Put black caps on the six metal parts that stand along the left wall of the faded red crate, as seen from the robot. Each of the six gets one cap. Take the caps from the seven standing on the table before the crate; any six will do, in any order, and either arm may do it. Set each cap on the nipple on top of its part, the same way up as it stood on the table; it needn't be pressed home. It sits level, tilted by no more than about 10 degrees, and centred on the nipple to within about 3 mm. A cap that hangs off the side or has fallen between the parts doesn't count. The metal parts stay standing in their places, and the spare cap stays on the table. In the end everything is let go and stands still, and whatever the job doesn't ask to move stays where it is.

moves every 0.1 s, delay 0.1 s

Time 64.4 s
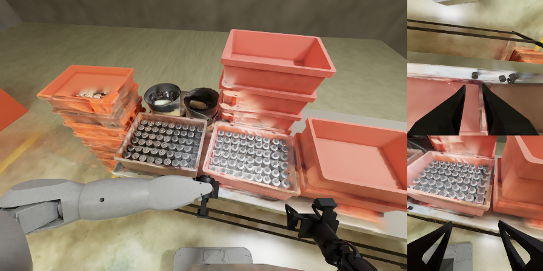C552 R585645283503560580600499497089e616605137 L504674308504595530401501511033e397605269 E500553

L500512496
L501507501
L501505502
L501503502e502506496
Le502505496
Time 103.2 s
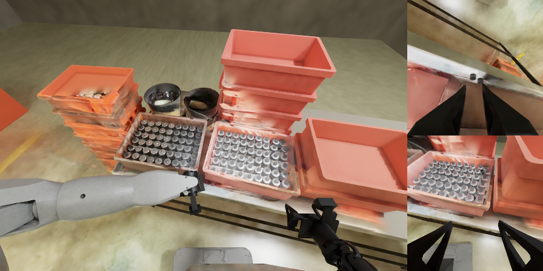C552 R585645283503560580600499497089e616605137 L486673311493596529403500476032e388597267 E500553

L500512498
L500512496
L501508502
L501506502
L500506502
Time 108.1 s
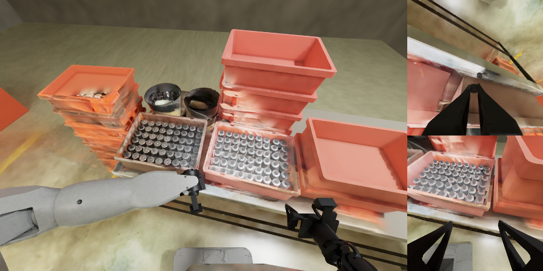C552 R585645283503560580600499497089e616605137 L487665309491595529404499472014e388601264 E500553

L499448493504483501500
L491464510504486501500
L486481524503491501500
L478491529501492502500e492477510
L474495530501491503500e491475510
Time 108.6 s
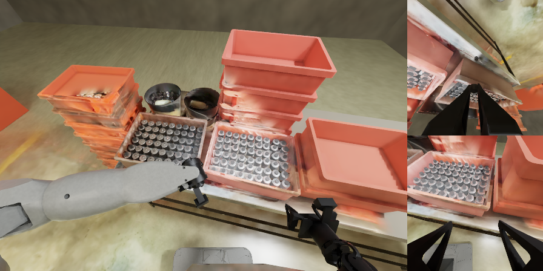C552 R585645283503560580600499497089e616605137 L484648311484594531412501452014e388597267 E500553

L474493535502491502500
L475494538503491502500
L484498520501494502500
L485501516500494502500e497487506
L481500523500493501500e497484508
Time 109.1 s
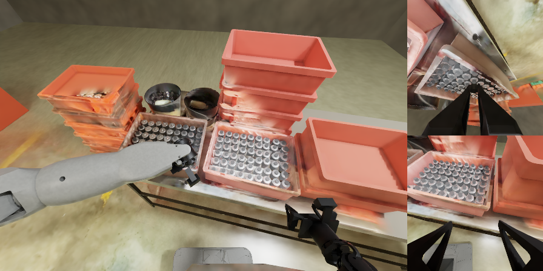C552 R585645283503560580600499497089e616605137 L474647326478592531419500441014e386590270 E500553

L478494534502491501500
L482493527503493502500
L484498520501494502500
L482501522500493502500e500489507
L480500528500492502500e501487510
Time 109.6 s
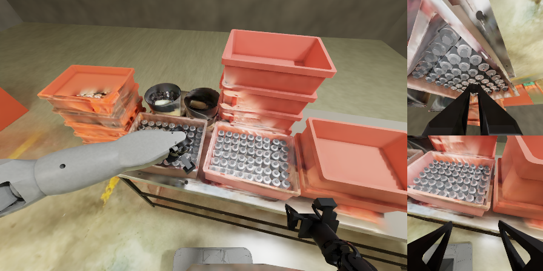C552 R585645283503560580600499497089e616605137 L467647337474592530426501433014e385585272 E500553

L485494523501494502500
L487493523502495501500
L484498524501493501500
L481500528500492502500
L486499519500494502500e503489509
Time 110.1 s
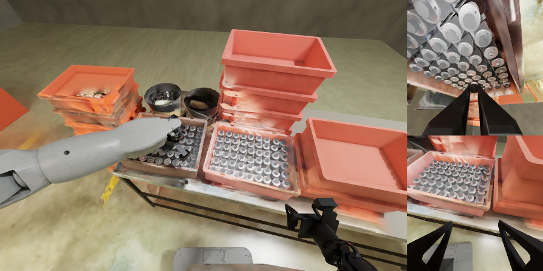C552 R585645283503560580600499497089e616605137 L459647350468590529434500425014e386582276 E500553

L488496520500494501500e503487511
L484494527501493501500
L481495534502492502500
L486498519501494502500
L487498518500494501500
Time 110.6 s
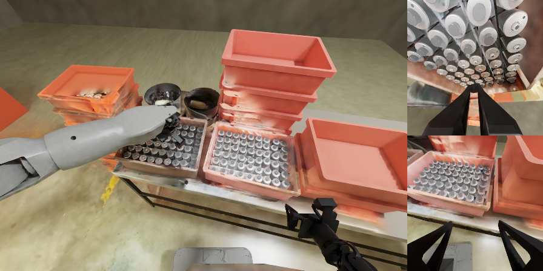C552 R585645283503560580600499497089e616605137 L450647363463589526443500418014e389579280 E500553

L484498524500494501500e507492511
L481498531500492502500e511491515
L487494521501494502500
L489495520501494501500
L486497523500493501500
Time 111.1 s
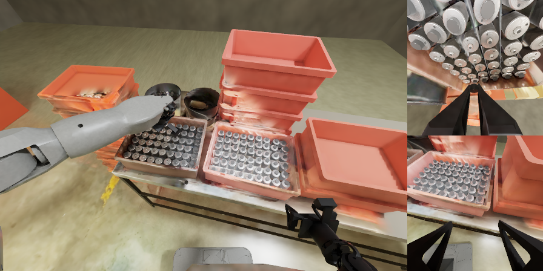C552 R585645284503560580600499497089e616605137 L443646374459588524451501413014e392577285 E500553

L481499529500492502500
L488498519500495501500
L489499519500495501500
L486503523499493502500e516497514
L483505529500492502500e521498517
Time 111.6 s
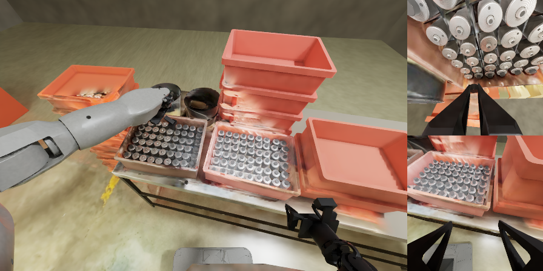C552 R585645284503560580600499497089e616605137 L435647385455587520461501408014e397577289 E500553

L486510522501495504500
L490517512501498505500
L492520504501500506500
L494520500500500505500
L496514500500499503500
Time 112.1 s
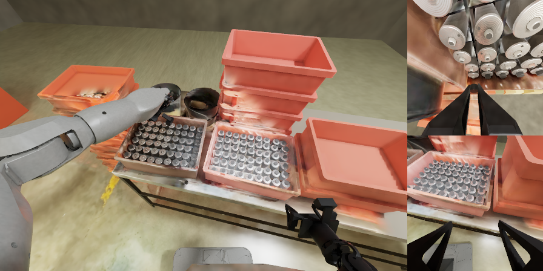C552 R585645284503560580600499497089e616605137 L428654394448583520466501406014e404579293 E500553

L496507502
L493502503
L492501503
L492501502e502507498
L493502502e502507498
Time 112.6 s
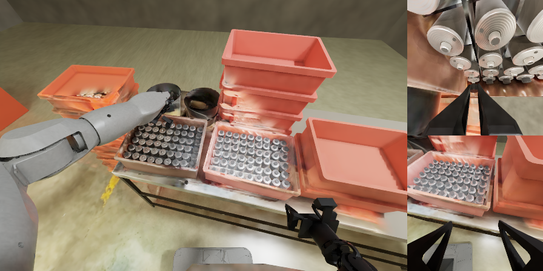C552 R585645284503560580600499497089e616605137 L426657396447582521466501406014e406581294 E500553

L493505499
L493506498
L497502499
hold
L502500498
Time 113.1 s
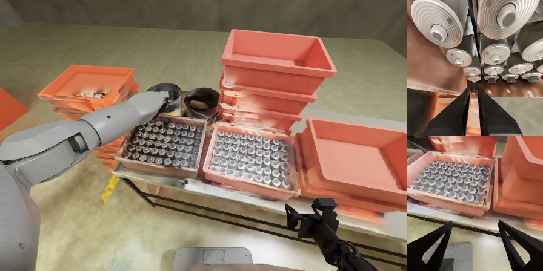C552 R585645284503560580600499497089e616605137 L423658397446582521466501406014e406583293 E500553

L501500498
hold
hold
hold
hold
hold
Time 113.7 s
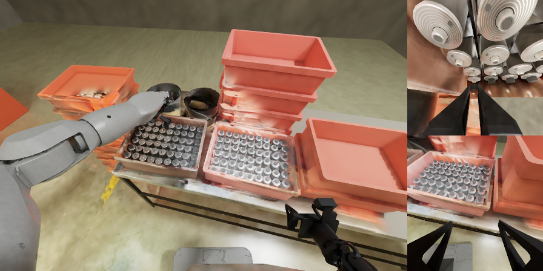C552 R585645284503560580600499497089e616605137 L423658397446582520466501406014e406583293 E500553

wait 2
L499500500
L499501500
L497503501
L495504502
L494504501
L495504502
L495505502
L495505502
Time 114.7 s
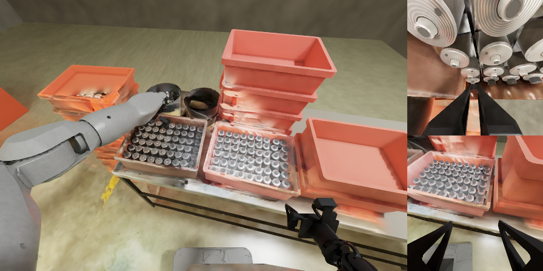C552 R585645284503560580600499497089e616605137 L421659397446582519466500406014e406583293 E500553

L498503501
hold
L501500502
L501500502
hold
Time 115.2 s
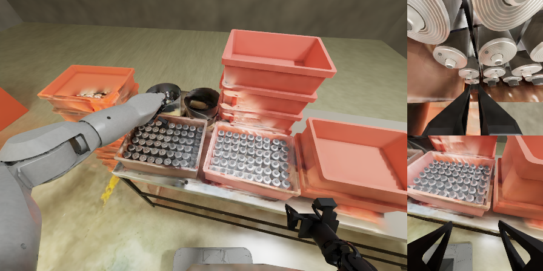C552 R585645284503560580600499497089e616605137 L420661398446582519466500406014e406584293 E500553

hold
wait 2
L497501502
L494502504
L493503504
L494503502
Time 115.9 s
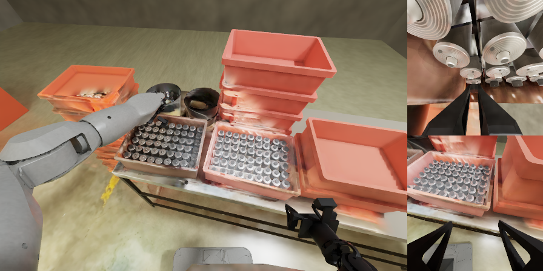C552 R585645284503560580600499497089e616605137 L419661399446582520466500406014e407584293 E500553

L496503502
L495503502
L494503503
L496502502
L498501500
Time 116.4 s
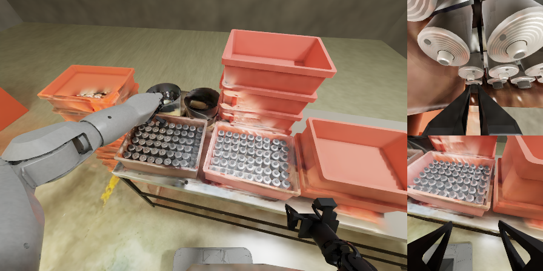C552 R585645284503560580600499497089e616605137 L416663400446582520466500406014e408584293 E500553

hold
hold
hold
L500501500500500500514
L500500500500500500506
hold
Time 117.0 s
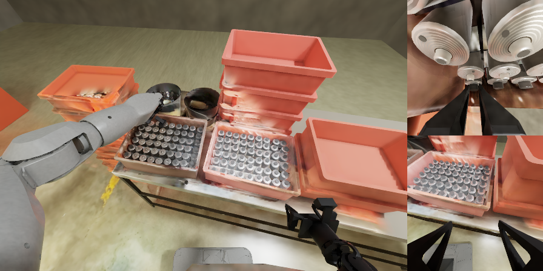C552 R585645284503560580600499497089e616605137 L415663400446582520466500406020e408584293 E500553

hold
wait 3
L500490500
L500480500
L502468491500499499500
L505460483500497498500
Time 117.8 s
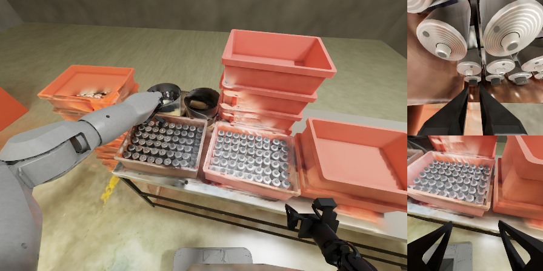C552 R585645284503560580600499497089e616605137 L416659399446582519466500406020e406583293 E500553

L506469473499496497500
L507482469499495496500
L508491466499495496500
L507494468498496496525
L506494473499496496525
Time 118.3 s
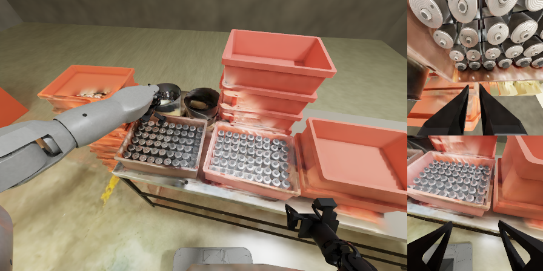C552 R585645284503560580600499497089e616605137 L421647386450586514473500404025e395577287 E500553

L504493479500496497514
L503495483499497498500
L503498486e493490497
L503498489e494489498
L502494493501499499500
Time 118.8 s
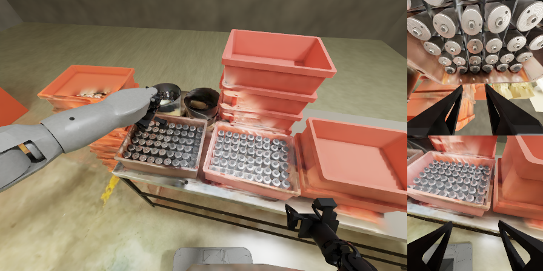C552 R585645284503560580600499497089e616605137 L424647376454588510477499403044e390575283 E500553

L501492496
L500495494500498499500
L500498492
L502498492499498499500
L501498494e496492499
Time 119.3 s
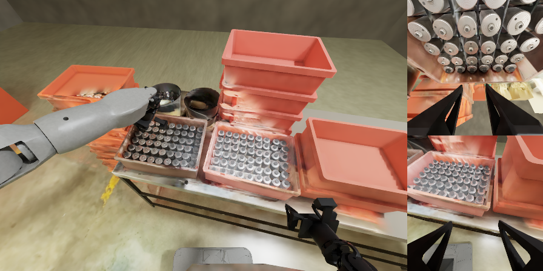C552 R585645283503560580600499497089e616605137 L425644374455589510479500402044e388573282 E500553

L499499497e497493500
L498496501
L499496502
hold
hold
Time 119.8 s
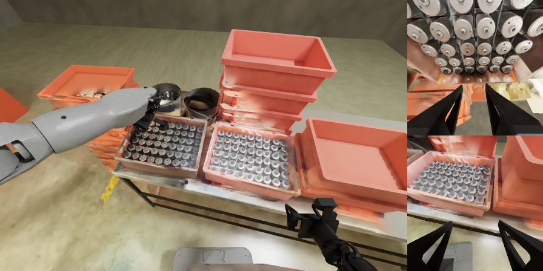C552 R585645283503560580600499497089e616605137 L426644372455589508480499402044e387572282 E500553

hold
hold
hold
hold
hold
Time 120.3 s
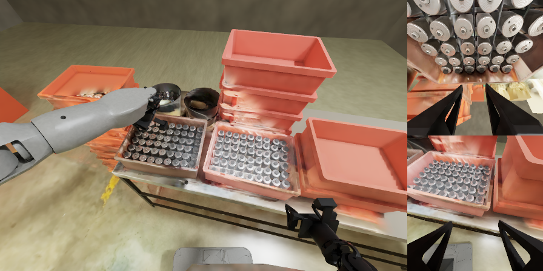C552 R585645283503560580600499497089e616605137 L425644372455589508480499402044e387572282 E500553

hold
hold
hold
hold
hold
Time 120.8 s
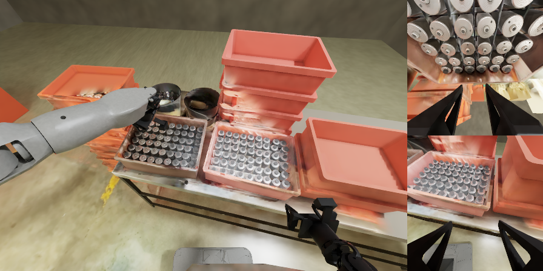C552 R585645283503560580600499497089e616605137 L425644372455589508480499402044e387572282 E500553

done
